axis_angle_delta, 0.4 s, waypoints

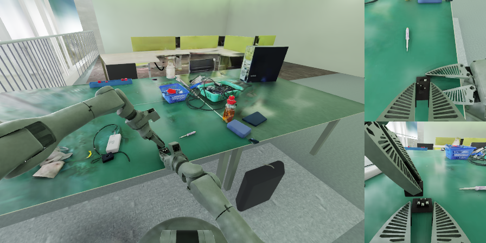R 487 115 16, 81 41 -42, 45 -89 0, 50. L 500 141 69, 23 -45 -87, -90 -44 -1, 29. Base. Camera -117 25 608, 84 0 -54, 0 -100 1

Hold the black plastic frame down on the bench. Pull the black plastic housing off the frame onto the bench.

right position: -0.1 0.0 -0.1; rotation: -0.43 0.90 0.03 0.4; gripper: 6.0
left position: -1.6 3.5 -0.9; rotation: 0.57 0.51 0.65 0.3; gripper: 2.1
base: 0.0 0.0 0.0
